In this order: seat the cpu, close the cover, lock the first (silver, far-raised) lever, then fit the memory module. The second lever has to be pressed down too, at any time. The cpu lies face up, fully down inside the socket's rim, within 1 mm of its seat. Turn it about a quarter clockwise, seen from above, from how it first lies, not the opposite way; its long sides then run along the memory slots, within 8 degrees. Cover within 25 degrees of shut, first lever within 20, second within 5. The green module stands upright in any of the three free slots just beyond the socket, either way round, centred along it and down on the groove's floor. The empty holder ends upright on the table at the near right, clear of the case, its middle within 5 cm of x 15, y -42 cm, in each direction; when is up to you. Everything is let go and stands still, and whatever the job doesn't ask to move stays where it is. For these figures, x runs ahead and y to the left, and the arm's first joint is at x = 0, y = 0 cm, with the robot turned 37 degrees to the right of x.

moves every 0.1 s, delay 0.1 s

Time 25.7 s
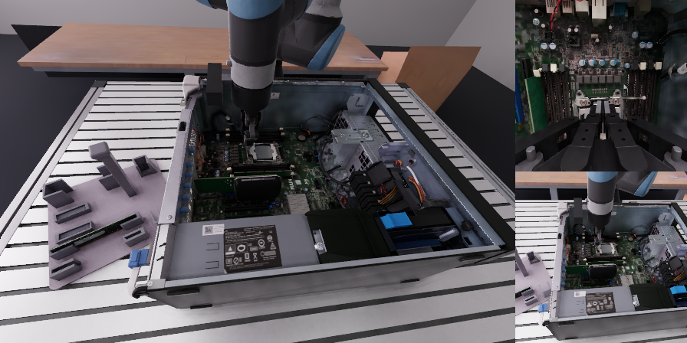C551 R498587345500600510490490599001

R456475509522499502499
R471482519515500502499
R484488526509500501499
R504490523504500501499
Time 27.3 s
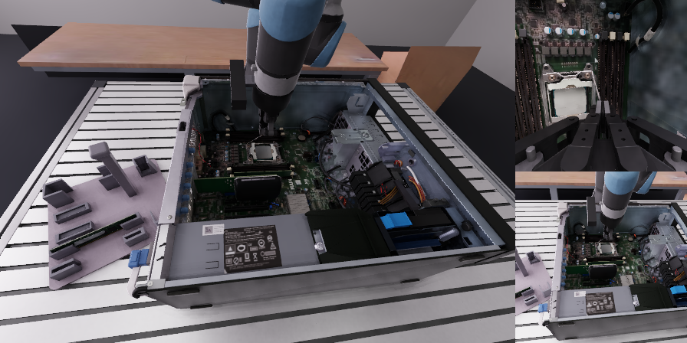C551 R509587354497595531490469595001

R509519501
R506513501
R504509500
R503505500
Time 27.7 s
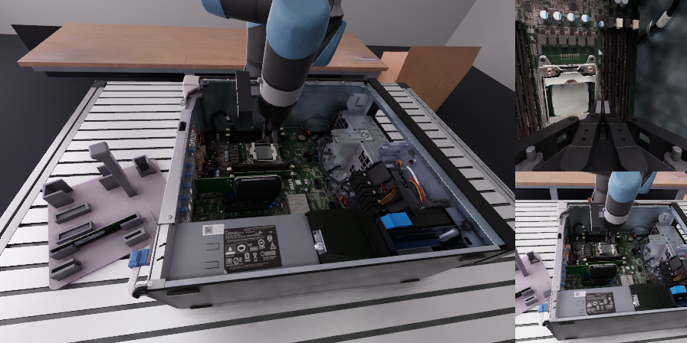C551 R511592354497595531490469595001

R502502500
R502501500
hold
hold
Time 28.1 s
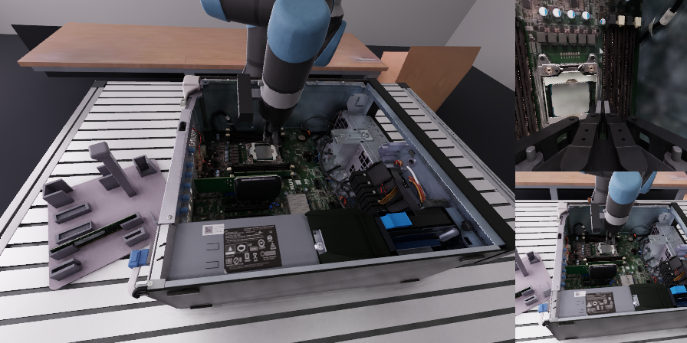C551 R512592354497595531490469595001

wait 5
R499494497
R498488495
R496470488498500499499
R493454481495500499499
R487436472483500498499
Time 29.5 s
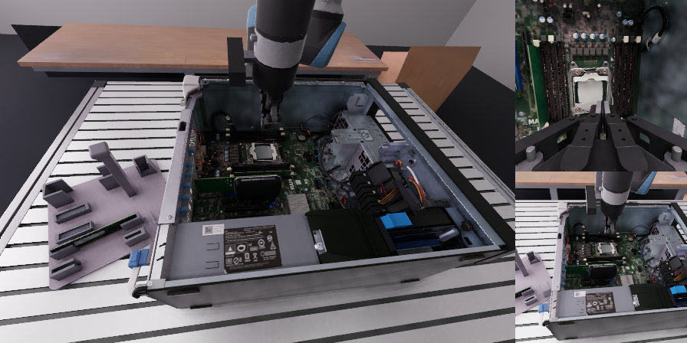C551 R508574346500599514489486598001

R429425465488488499499
R432439470493488500540
R436452474496489500540
R448468480498491501540
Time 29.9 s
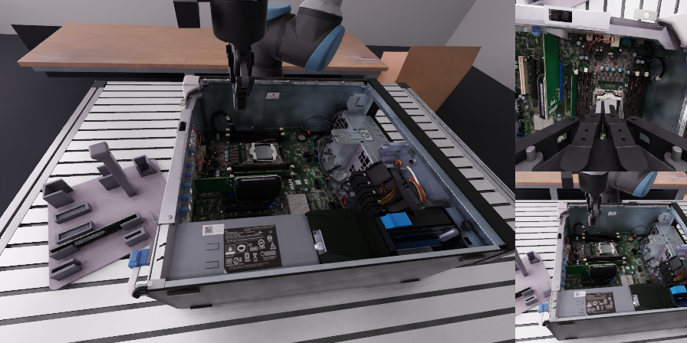C551 R493557338501600502480498598001

R458481484499493500540
R456491483499493500539
R450498481499492500525
R435505475499489500514
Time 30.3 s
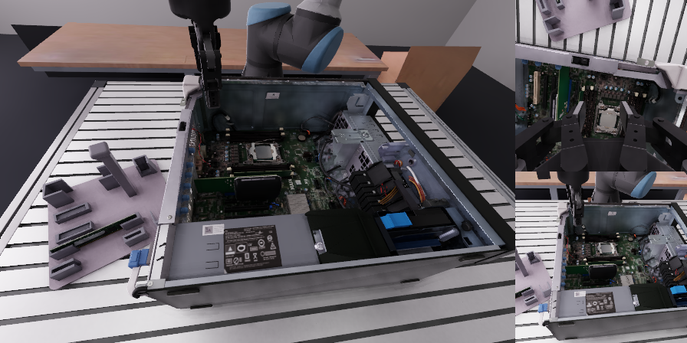C551 R481552333501600501474500596042

R420509469499486501513
R409513464499484501500
R401515461500483501500
R404515463500483501500
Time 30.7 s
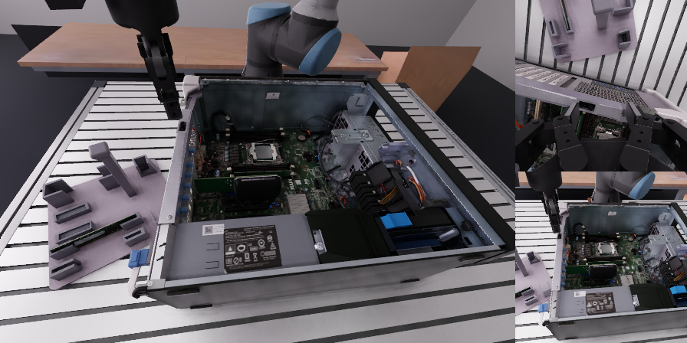C551 R465554326501600500463500593055

R409514465500484501500
R426511473500487501500
R442509479500490501500
R461505486500494501500
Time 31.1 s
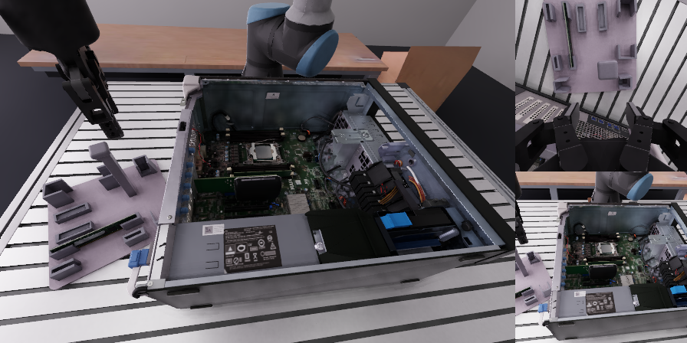C551 R444557318500600500451500587055

R476503492500496500500
R486500496
R492499498
R495499499
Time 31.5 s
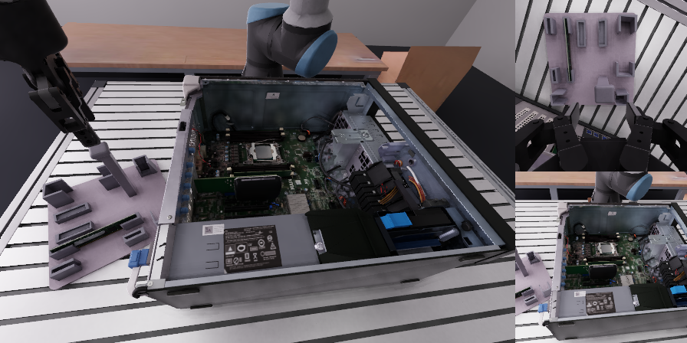C551 R437559316500600500448500585055

R496499499
R497499500
hold
hold
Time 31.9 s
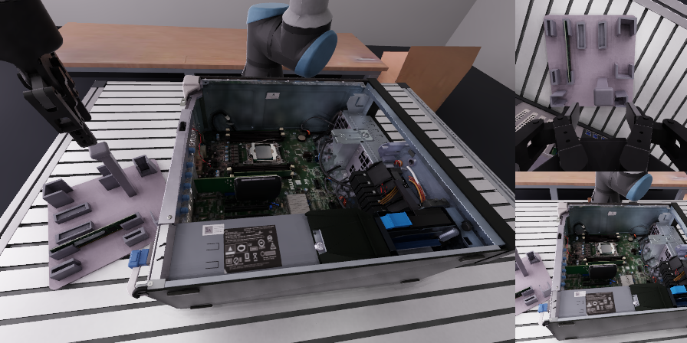C551 R436559315500600500447500585055

hold
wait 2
R501506500500500500495
R502511500500500500495
R502526500500500500495
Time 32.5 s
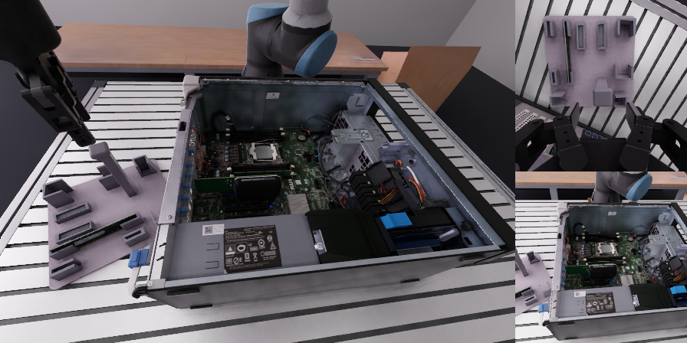C551 R436559316500600500447500585055

R502539500
R502541500500500500492
R502540500500500500492
R502532500500500500492
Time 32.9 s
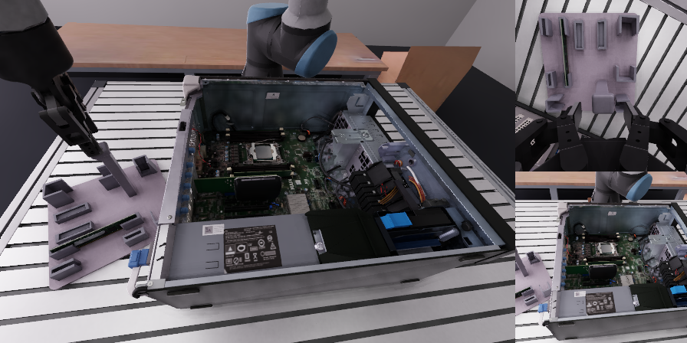C551 R436566315500600500447500585050

R502525500
R502518500
R502512500
R502508500
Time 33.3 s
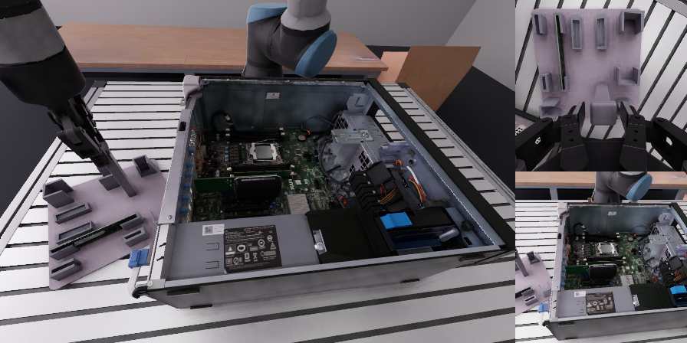C551 R435572315500600500448500585042

R503505500
R503504501500500500460
R502503501500500500460
R502502501500500500460
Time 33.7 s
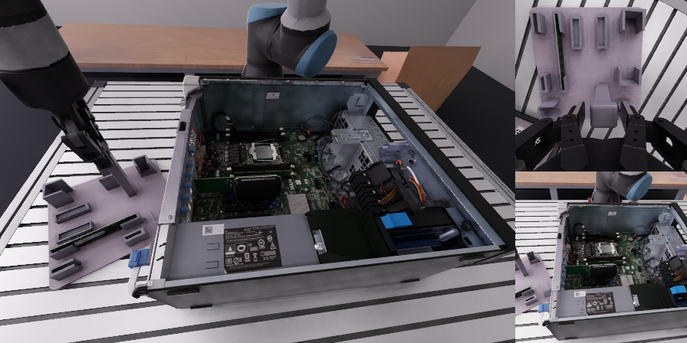C551 R436573315500600500448500585042

R501501500500500500460
R500500500500500500472
R500500500500500500472
R500499500500500500473
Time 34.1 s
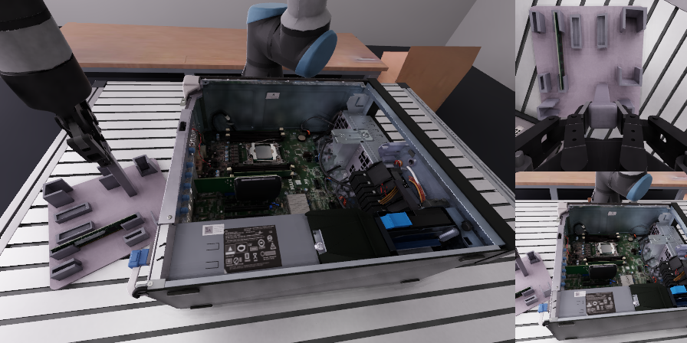C551 R436574316500600500448500585027

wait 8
R499496500
R498492501
R492487506500501500490
R486483511500502501490
R482481523499505501490
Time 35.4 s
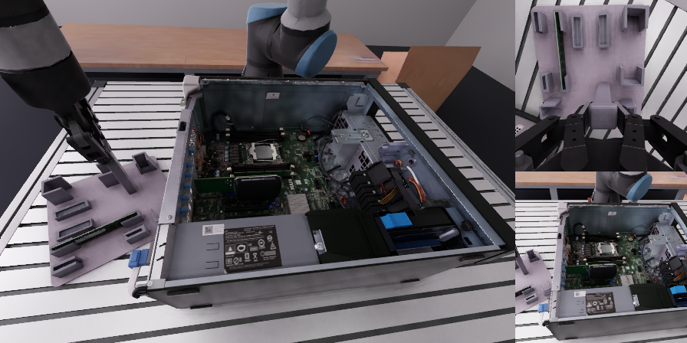C551 R436573316501600501448500585026

R479480534499507501490
R483482549499509501490
R489486561499511500490
R491490572500513500490
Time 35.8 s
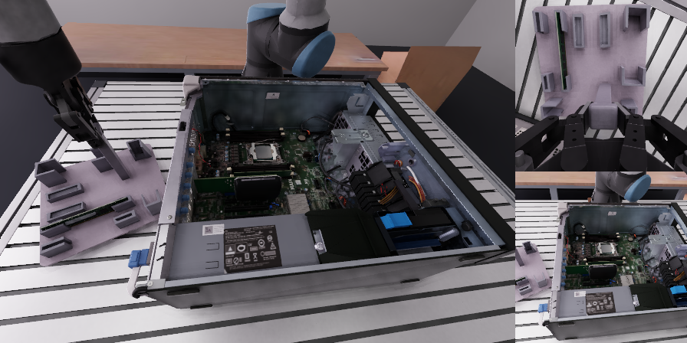C551 R432568323500600500452500588026

R491494578500514500490
R489496582500515500490
R487498584500515501490
R484499585500516501490
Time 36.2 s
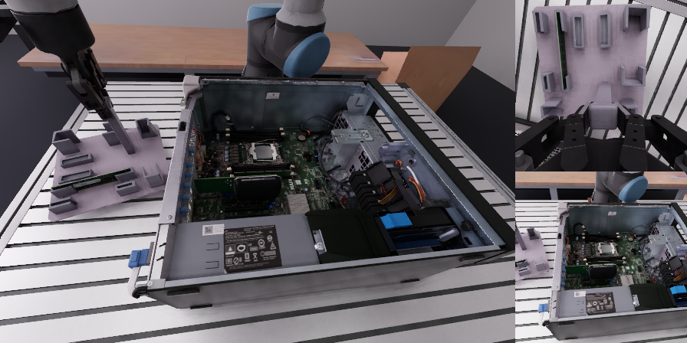C551 R430567341501600500462500593026

R483500586500516501490
R481501585500516501490
R481502585500516501490
R482505579499515501490
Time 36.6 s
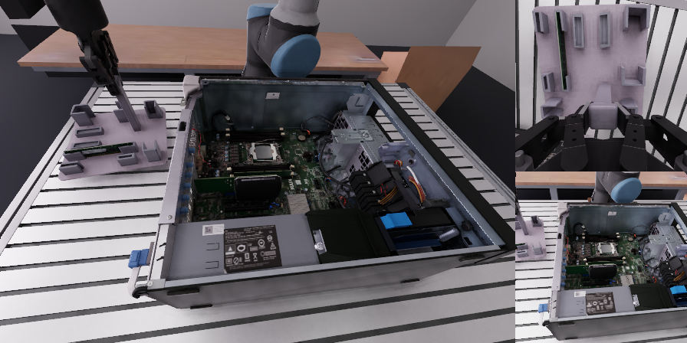C551 R426567362501600500475500597026

R483508572499513501490
R486512558499511501490
R489515545500508501490
R492515530500506501490
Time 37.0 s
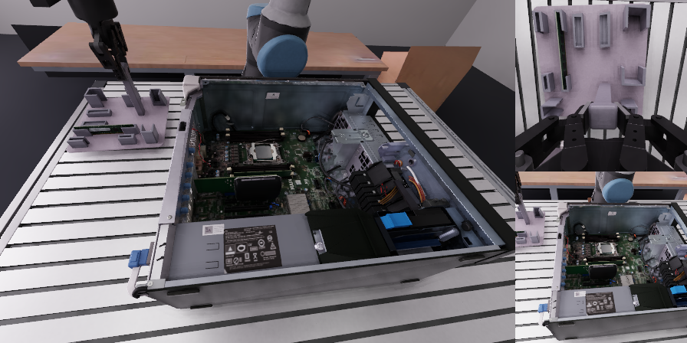C551 R422569379501600500486500599026

R495514519500504501490
R496512511
R498512507
R498509504
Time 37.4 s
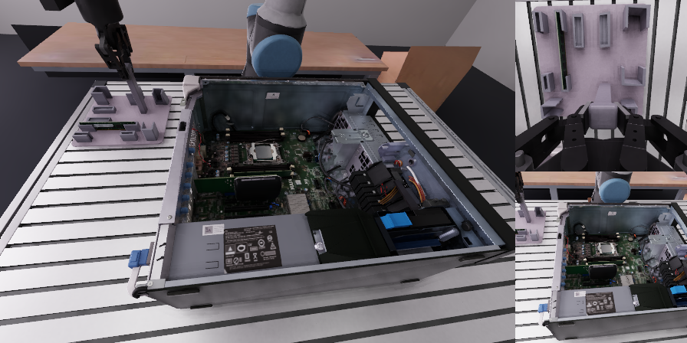C551 R421572385500600500489500599026

R499506502
R499505502
R500503501
R500503501
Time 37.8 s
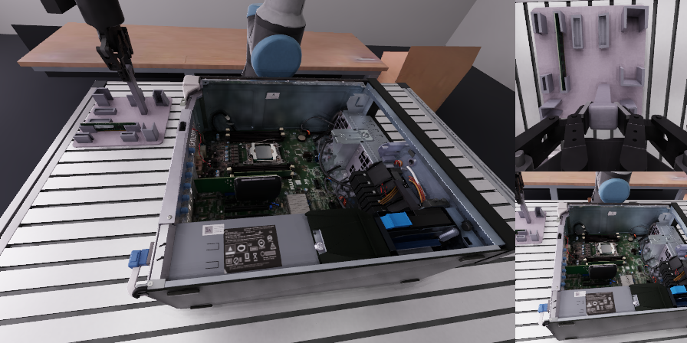C551 R420573385500600500490500599026

R500503501
R500503501
R500503501
R500503501
R500503501
R501502501
R501502501
R501502501
R501502501
R501502501500500499523
R500502501500500499523
R500502501500500499523
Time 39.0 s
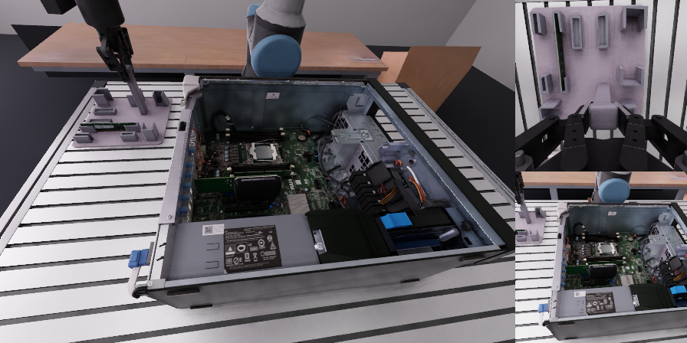C551 R420573385500600500490500599026

R500502500500500500523
R500501500500500500515
hold
hold
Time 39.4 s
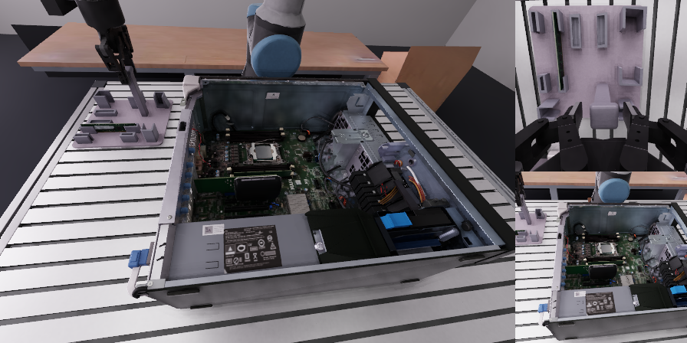C551 R421574385500600500490500599048

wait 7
R500494500
R500487500
R499473498
R497460496
R489461484500500500476
R481466472500500500476
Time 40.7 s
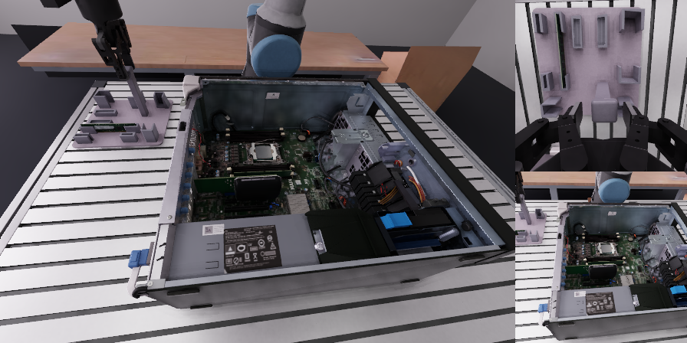C551 R421569385501600500490500599048

R470478455500500501476
R461488441500500501477
R461507441500500501491
R464522445
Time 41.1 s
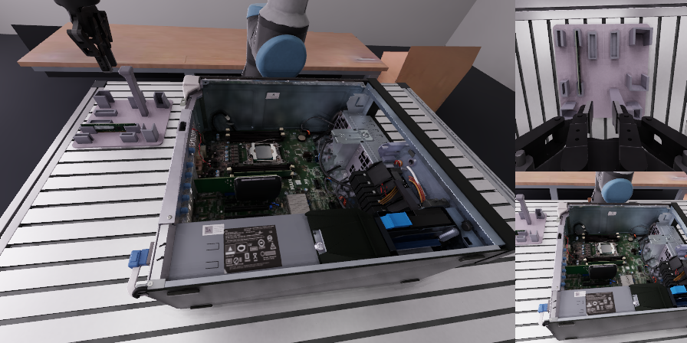C551 R415563376500600500490500600024

R474539459
R483552473
R490550484
R495544492
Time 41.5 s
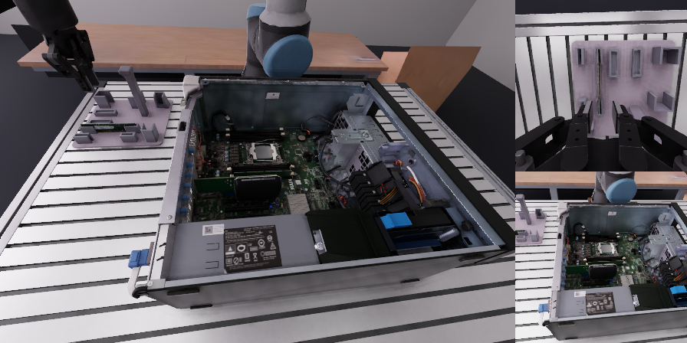C551 R408571366500600500490500600024

R498531496
R499519498
R500511499
R500505499
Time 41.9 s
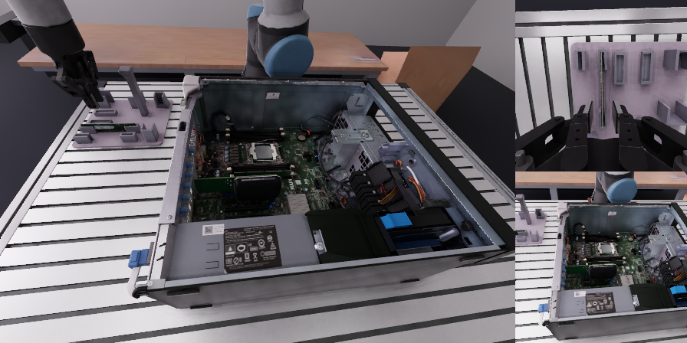C551 R407580364500600500490500600024

R500503500
hold
hold
hold
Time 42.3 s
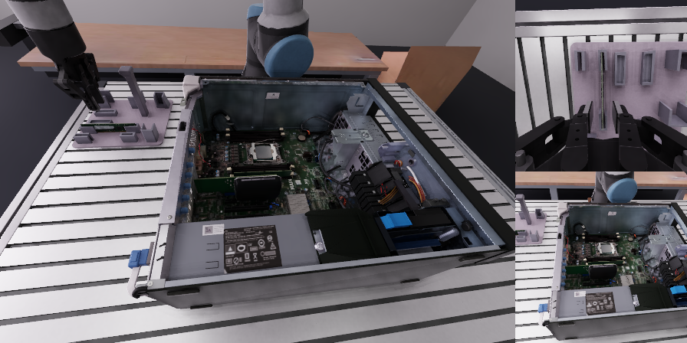C551 R407580364500600500490500600024

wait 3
R500506499500499500492
R500513499500499500492
R500529499500499500492
R499543499
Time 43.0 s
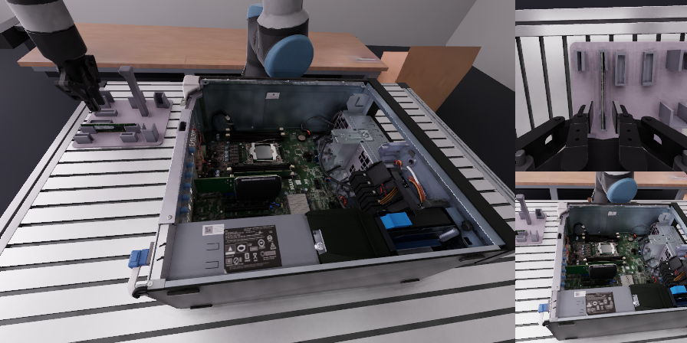C551 R407582364500600500490500599020

R499545499
R499542499
R500534500
R500526500
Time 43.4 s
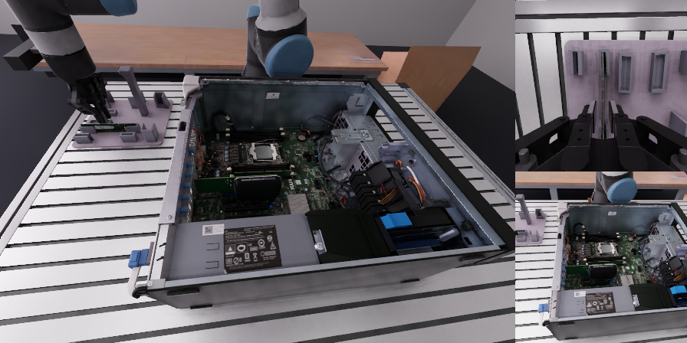C551 R406592364500600500489500599016

R500518500
R500512500
R500507500
R500503500
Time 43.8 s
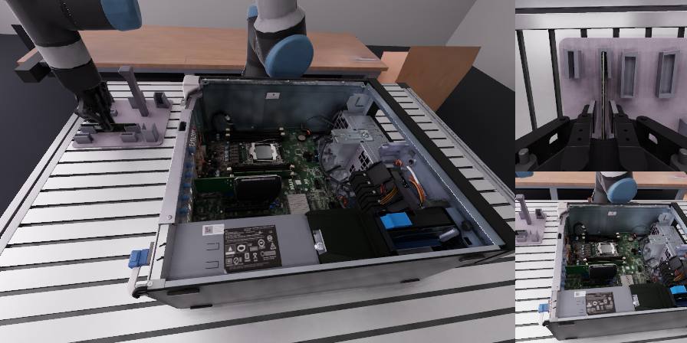C551 R406597364500600500489500599016

R500501500500500500484
R500500500500500500484
R500500500500500500484
hold
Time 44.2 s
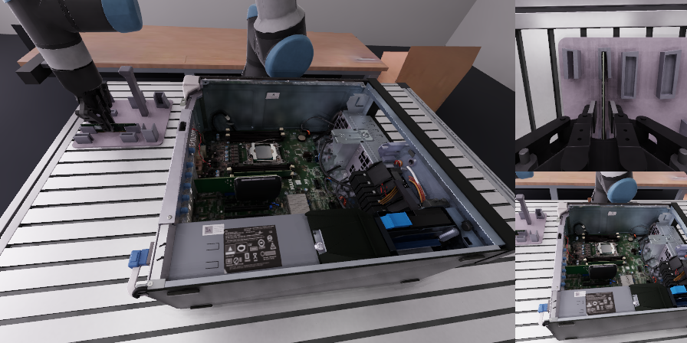C551 R406597364500600500489500599010

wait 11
R500494500
R500489500
R500480500
R499471500
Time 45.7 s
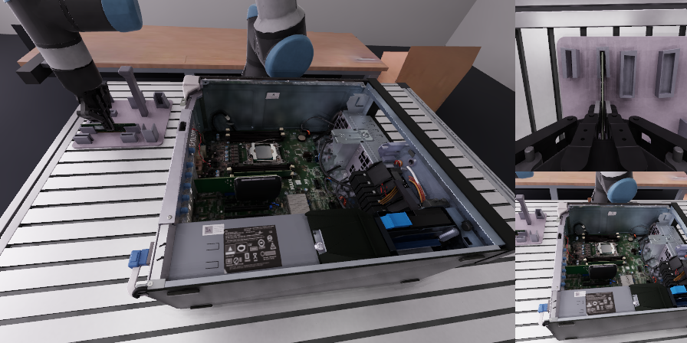C551 R407597364500600500489500599004

R502457499
R504445498
R519430493
R532420489
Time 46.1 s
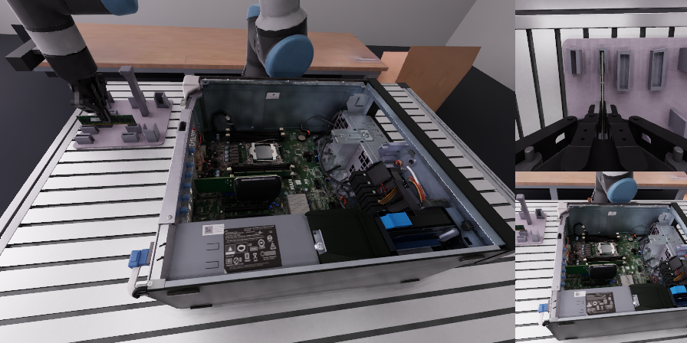C551 R408589364501600500489500599004

R546413485
R556409482
R565411480
R571413478
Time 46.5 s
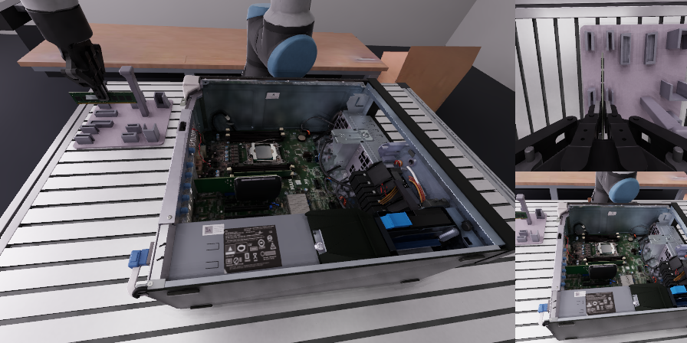C551 R418570361501600500489500599004

R579422476
R586431475
R593445473
R598456472
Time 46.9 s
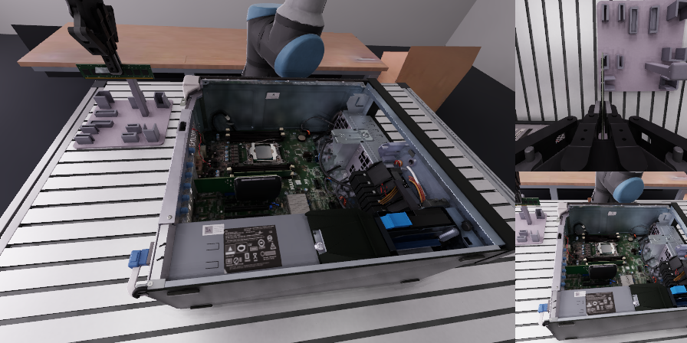C551 R436552355501600500489500599004

R602470471500501500496
R605480470
R607490470
R609495470
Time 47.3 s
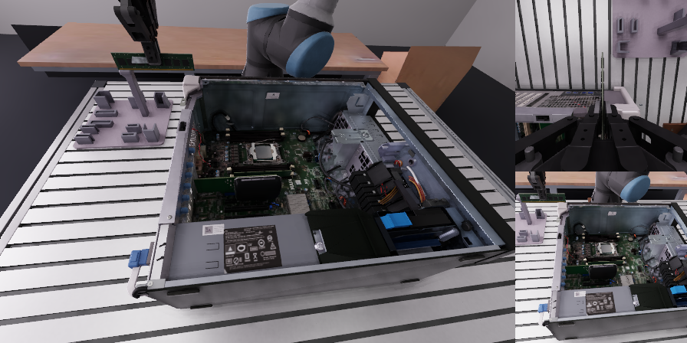C551 R460544347501600500489500599004

R606510471
R604523472
R593544475
R584561477
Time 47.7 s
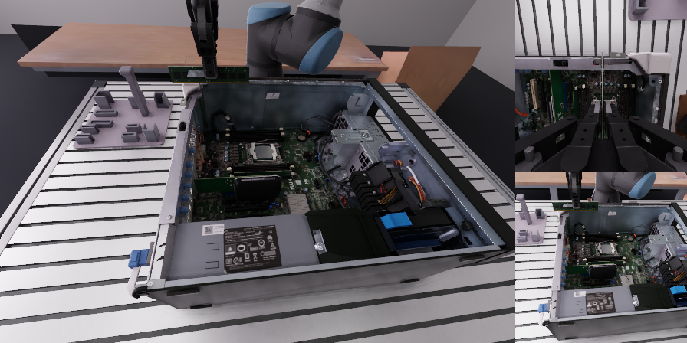C551 R485546340501600501490499599004

R568575481
R556583485
R540586490
R527586494
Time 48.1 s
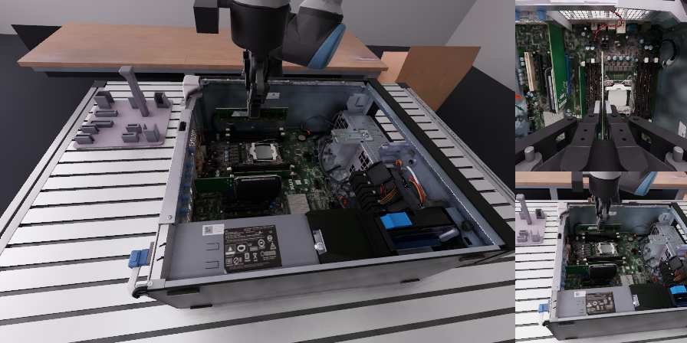C551 R502562334501600501490499599004

R516575497
R509564499
R504549500
R502538500
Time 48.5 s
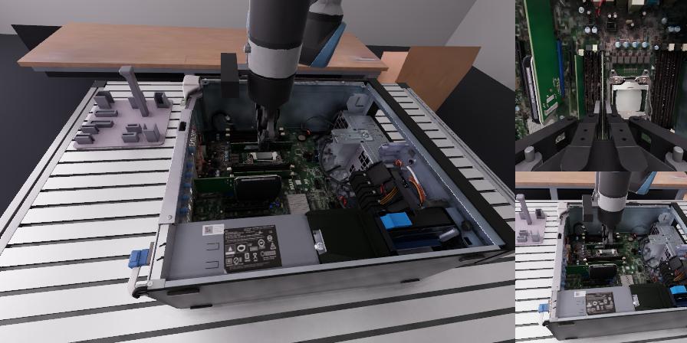C551 R507581333500600501490499599004

R501525500
R501515500
R501508500
R500503499
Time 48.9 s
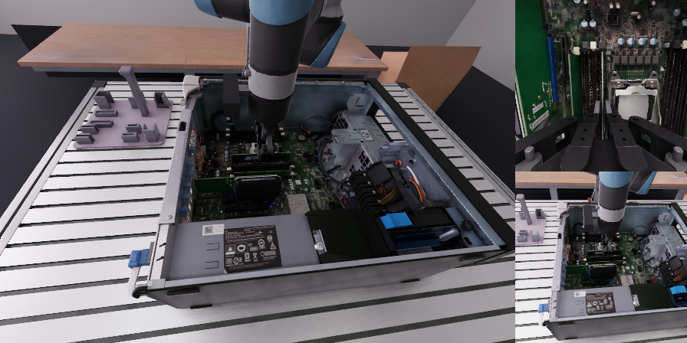C551 R508588333500600501490499599004

R500501499
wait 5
R500501500
R500503500
R500504500
R500505500
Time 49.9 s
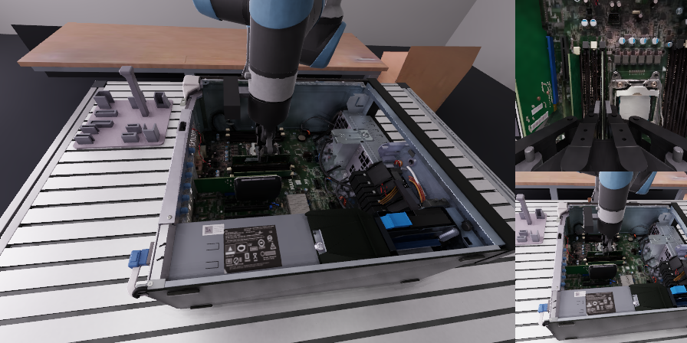C551 R508589333501600500490500599004

R500506501
R501506502
R501506502
R501505503
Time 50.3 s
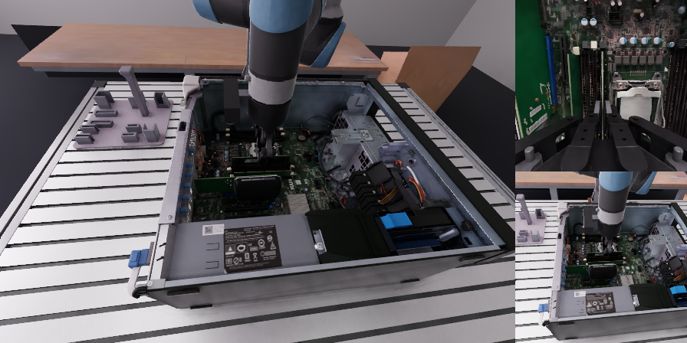C551 R508590333501600500490500599004

R501505503
R501505503
R501505503
R501504503
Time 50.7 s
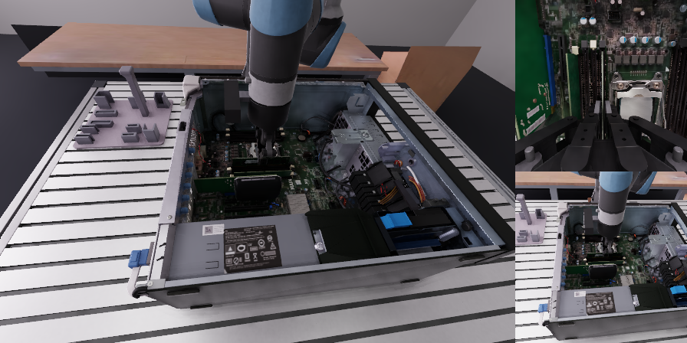C551 R508591333500600500490500599004

R501503503
R501502502
R501502502
R501502502
R501502502
R501502502
R501501502
R501501502
R501501502
R501501502
R500501502
R500501502
R500502501
R500503501
R500503500
R500503500
